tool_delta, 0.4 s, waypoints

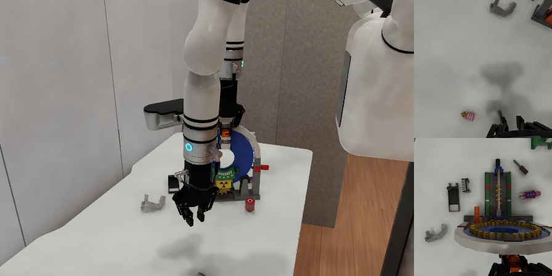R 49 290 791, -3 100 2, 100 3 8, 22. L -23 374 527, -6 99 11, 83 -2 55, 20. Camera 515, 0 37 93, 100 0 0

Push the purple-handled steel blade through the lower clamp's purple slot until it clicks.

R500500500500500500478 L467507536501487482499
